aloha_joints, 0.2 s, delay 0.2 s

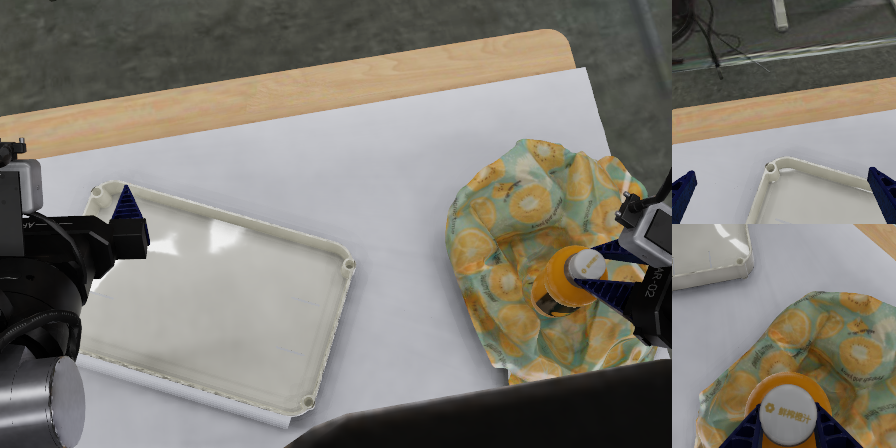R joints 18 -53 -5 -123 -77 57 -135, 281 -252 185, 40 55 -74, 80 -60 -1, 30. L joints 3 9 1 -119 13 53 96, 443 227 184, 81 -11 -58, -14 -99 -1, 103. Camera 138 19 957, 28 -5 -96, -18 -98 0
[0.053, 0.150, 0.021, -2.072, 0.234, 0.929, 1.681, 1.00, 0.316, -0.930, -0.081, -2.155, -1.352, 0.988, -2.357, 0.29]

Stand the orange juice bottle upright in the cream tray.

[0.053, 0.150, 0.021, -2.072, 0.234, 0.929, 1.681, 1.00, 0.230, -1.105, -0.236, -2.287, -1.558, 1.134, -2.269, 0.00]
